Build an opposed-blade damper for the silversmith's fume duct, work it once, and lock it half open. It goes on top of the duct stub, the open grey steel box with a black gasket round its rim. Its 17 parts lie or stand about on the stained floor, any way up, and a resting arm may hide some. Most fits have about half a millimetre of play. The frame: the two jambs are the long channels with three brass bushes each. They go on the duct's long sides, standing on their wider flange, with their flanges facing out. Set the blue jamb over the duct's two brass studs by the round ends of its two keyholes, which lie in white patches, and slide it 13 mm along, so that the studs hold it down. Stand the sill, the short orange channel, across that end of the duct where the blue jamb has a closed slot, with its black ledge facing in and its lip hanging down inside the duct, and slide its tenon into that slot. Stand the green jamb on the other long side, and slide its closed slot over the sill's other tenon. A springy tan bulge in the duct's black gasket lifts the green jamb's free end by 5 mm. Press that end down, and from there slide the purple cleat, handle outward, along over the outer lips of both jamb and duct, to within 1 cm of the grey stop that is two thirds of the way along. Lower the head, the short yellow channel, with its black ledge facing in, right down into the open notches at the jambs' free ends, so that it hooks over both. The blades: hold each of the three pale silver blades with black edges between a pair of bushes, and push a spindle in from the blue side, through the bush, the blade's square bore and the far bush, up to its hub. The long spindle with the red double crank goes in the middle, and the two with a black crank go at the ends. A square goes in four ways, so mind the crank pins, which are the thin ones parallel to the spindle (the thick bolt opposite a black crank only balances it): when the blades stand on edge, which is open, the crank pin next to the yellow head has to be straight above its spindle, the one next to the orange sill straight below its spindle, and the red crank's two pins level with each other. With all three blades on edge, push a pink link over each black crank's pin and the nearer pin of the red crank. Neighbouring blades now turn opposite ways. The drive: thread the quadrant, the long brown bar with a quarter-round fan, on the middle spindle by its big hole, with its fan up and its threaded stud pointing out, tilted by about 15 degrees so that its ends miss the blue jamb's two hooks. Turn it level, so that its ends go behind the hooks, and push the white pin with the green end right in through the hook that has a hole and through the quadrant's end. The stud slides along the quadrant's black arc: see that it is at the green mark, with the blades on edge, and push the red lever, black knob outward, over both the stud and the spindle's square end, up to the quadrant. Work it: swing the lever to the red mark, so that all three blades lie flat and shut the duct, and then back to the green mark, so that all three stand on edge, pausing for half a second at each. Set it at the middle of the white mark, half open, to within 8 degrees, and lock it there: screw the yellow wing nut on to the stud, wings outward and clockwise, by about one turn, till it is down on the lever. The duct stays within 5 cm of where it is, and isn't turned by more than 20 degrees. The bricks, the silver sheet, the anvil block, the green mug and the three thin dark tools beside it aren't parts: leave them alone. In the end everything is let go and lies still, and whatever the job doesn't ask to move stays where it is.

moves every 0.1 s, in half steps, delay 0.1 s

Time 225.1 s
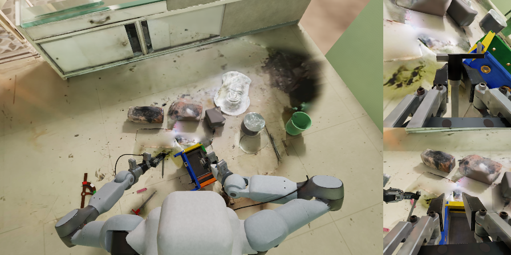C565 R521779342453555569585508552025e641706275 L487818358572526564564439453019e389746245

L640322523524494446490e550550504
L603316532524486444490e552550504
L603330514520494448490e550546504
L538428501506498479490e520516500
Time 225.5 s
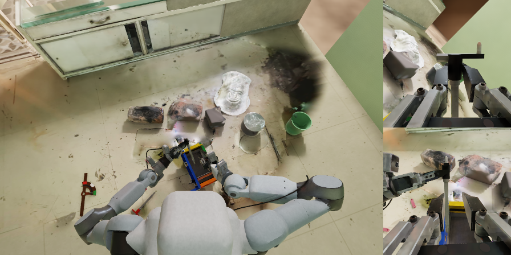C565 R521779342453555569585508552025e641706275 L509785363571490569542427446019e399757246

L506484500
L502494498
L502496498
L502496498
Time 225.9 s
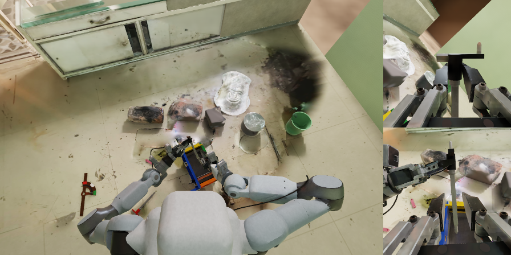C565 R521779342453555569585508552025e640707277 L510783363571489570541427446019e401759246

L502496500
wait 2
R489516519502498500500
R477532538
R475538546502498498500
R479532542
R485526533500498500500
